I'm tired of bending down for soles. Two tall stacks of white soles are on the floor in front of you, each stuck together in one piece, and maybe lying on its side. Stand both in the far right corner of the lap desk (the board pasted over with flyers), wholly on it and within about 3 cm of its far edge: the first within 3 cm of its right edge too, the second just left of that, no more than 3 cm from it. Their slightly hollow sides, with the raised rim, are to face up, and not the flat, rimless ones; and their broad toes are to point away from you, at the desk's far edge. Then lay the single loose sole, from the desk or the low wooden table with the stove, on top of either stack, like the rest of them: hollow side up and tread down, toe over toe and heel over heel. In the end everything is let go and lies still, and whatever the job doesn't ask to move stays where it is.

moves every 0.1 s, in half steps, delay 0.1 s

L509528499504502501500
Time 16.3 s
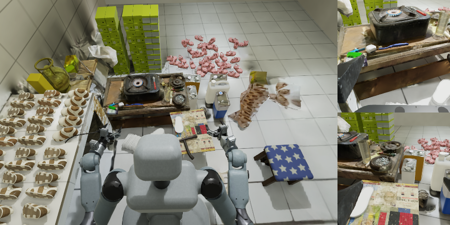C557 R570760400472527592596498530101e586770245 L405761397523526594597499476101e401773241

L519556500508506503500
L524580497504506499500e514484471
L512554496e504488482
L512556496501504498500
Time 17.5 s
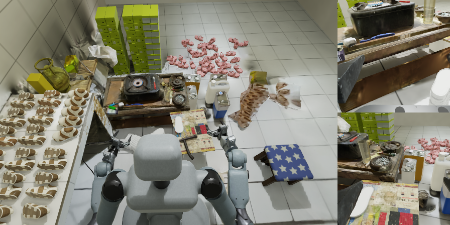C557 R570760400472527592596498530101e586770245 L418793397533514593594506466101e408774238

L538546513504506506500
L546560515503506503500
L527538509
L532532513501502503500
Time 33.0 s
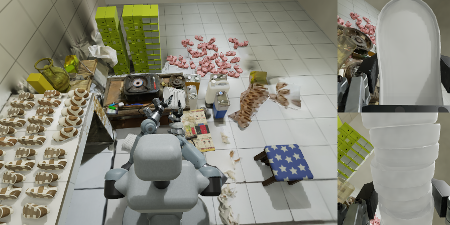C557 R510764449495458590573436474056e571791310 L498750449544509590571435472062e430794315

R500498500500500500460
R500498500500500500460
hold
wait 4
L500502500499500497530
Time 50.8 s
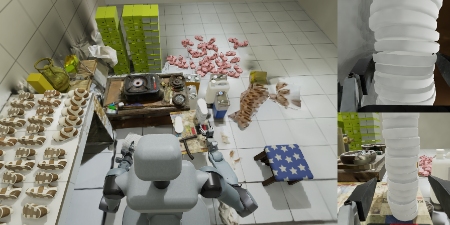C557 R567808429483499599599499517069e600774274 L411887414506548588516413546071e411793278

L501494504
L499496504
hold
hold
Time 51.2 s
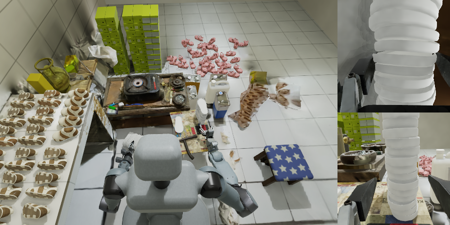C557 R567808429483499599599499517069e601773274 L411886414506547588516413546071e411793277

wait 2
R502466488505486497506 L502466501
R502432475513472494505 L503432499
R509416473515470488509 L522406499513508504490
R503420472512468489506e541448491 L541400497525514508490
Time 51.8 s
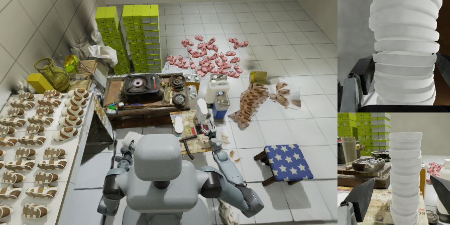C557 R567799426470494595595495529074e607766273 L412877414507546588517412545071e410791273

R501412473510468489509e537448491 L561414487529518508490
R508406475508470488506 L568420485531520508490
R505398478507468485509 L568424485531520508490
R503398480506468483506e538434506 L568422485531518508490
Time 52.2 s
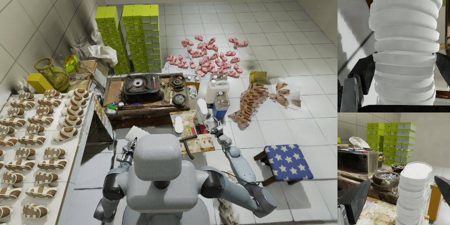C557 R568780420448491585585485550084e616753273 L424858413516526595526406521071e408789266

R495398477502468482508e528442503 L568424485530518510490
R493398477499470483506 L570424485531520508490
R484398473497470484508 L568422487531520508490e506500496
R477404467493472483506 L568422487531520508490e507502498
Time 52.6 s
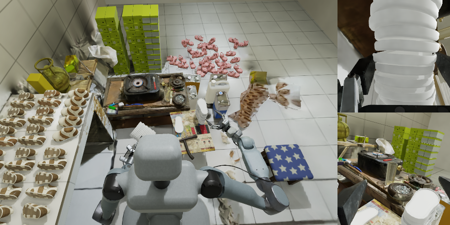C557 R566759415429498570569476568093e623739274 L438841411529505596533406495071e407788264

R465412459491472482505 L566422486533518509490
R454414453490472486500 L567422489533518509490
R444426448487474487500 L569420489531518508490
R437434443487474489500 L569418489533520509490
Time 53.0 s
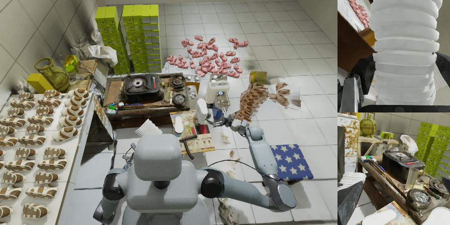C557 R559742406417512554551476583099e626731275 L452825408542485589537413468071e408788265

R439450444488478492500 L560430491529518508490
R446464453487484494500 L549442493523514506490
R450472454489486496500 L542448493522512505490
R448472453489486494500 L545446492522512505490
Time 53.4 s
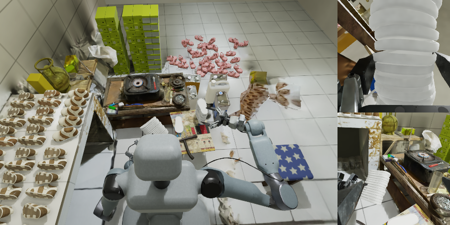C557 R546732394411522539536483592099e627728277 L465810406554469578535424445071e407789270

R448472453489484494500 L546446494523512508490
R448470453491484495500 L547446492523512506490
R471484473494492498500 L544444494522512505490e509508522
R490494492 L547444492522514505490
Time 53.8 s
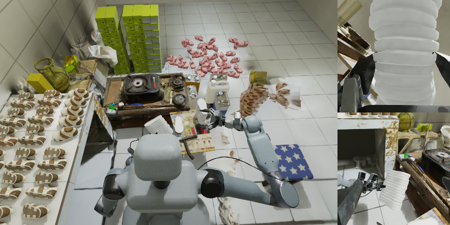C557 R537727387408527530528488595099e628727279 L474800404562461568533435432071e407790274

L544442494522512505490
L544444496523512506490
L547444491523512506490
L544448494522512505490
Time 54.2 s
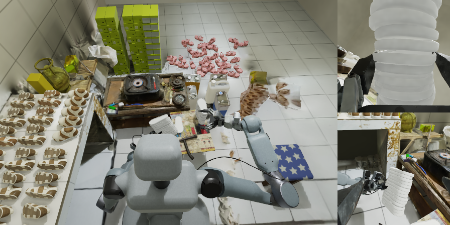C557 R537727386408527529527489596099e628727279 L483789402570454555529448419071e407792280

L545446492522512505490
L546442494522512505490
L547442492522512503490
L547444492522512503490
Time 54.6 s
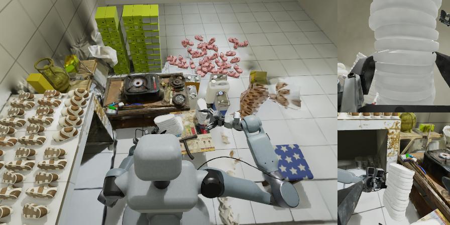C557 R537727386408527529527489596099e628727279 L493776400577449538522465409071e408792289

L549444493523514506490
L546444494522512505490
L544442496522512505490
L547446492522512505490
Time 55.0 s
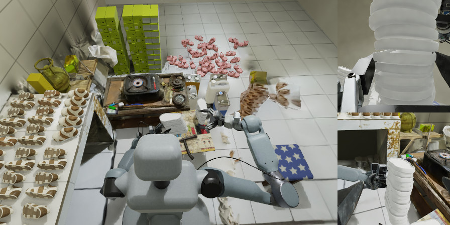C557 R537727386408527529527489596099e628727279 L501767399582447524515479403071e409792297

L542448495520510503490
L527466496512506502490
L522474499510506501490
L522476499510506501490
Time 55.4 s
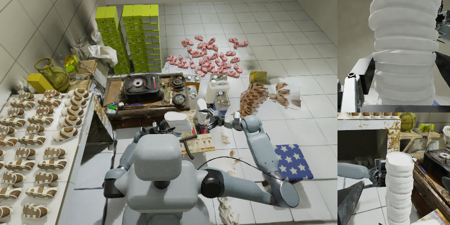C557 R537727386408527529527489596099e628727279 L509758397584447511508492401071e410792305

L523476501510504501490
L518482502506504502490e491490528
L514486503504502501490e485488525
L509490503504500501490
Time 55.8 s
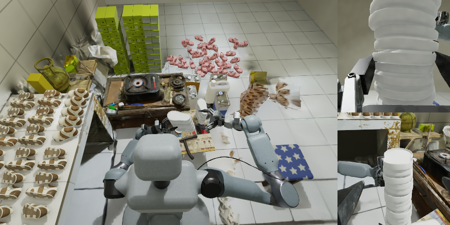C557 R537727386408527529527489596099e628727279 L513753396586448504504499400071e410791311

L509490503504502501490
L509488503
L509488503504502501490
L510492501
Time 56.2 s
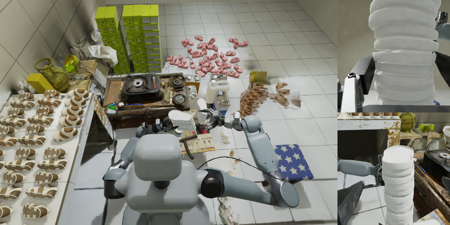C557 R537727386408527529527489596099e628727279 L514751396586449501502502400071e410790314

L507494504
L503500505e493494508
L503500505e492494506
L500502506
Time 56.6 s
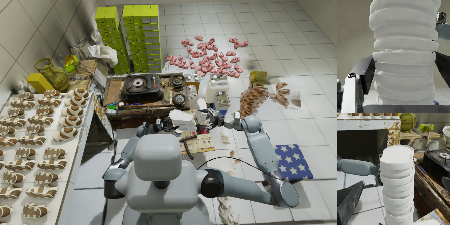C557 R537727386408527529527489596099e628727279 L515750395586450499501503400071e409789316

L500500506
L498500506
L499500504
hold
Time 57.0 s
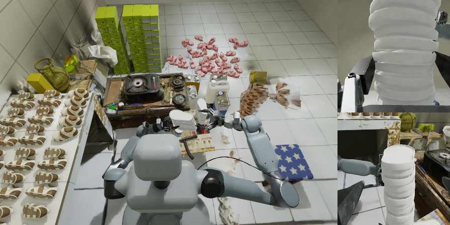C557 R537727386408527529527489596099e628727279 L515750396586449500501503400070e409789316

hold
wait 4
R477510507500504500500
R456518513501508503500
R460516499
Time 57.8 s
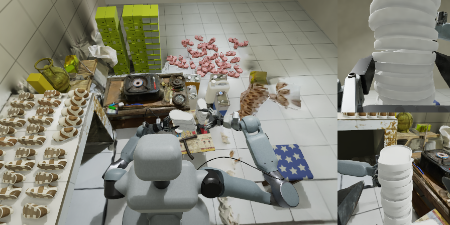C557 R533728389409526533531488594099e628726279 L515750396586449500502502400070e409789316

R467514497499502502500
R466512506
R468512500500502500500
R476508503
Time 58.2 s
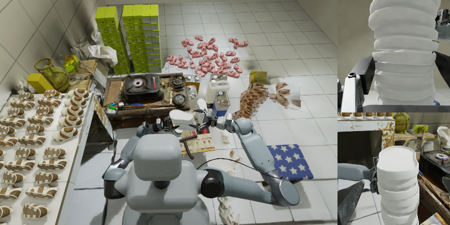C557 R528730390410525535533488594099e628725280 L515750396586449500502502400070e409789316

R478506501
R480506502
R487504500
R487504500
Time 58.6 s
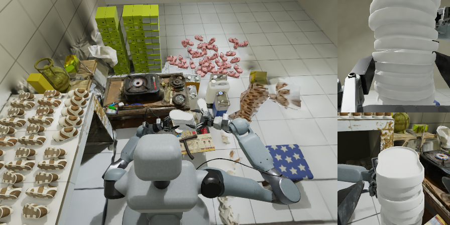C557 R524732391410525536534488593099e629723282 L515750396586449500502502400070e409789316

R487504502
R485504501
R485504501
R489502501500498500460
